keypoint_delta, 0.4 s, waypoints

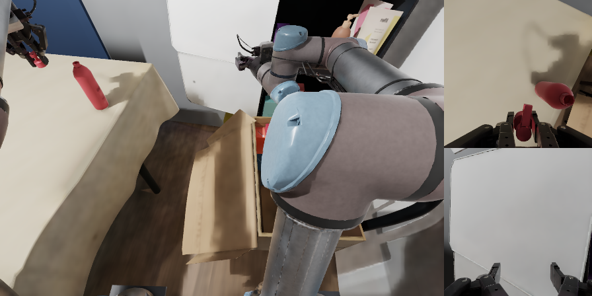R 93 454 750, -26 18 95, 96 0 26, 71. L -542 344 555, 0 100 0, 97 0 26, 26. Camera 559, -2 82 57, 100 2 0

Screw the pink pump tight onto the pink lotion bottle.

R334503482450500454440500501 L500500500475499493525499506
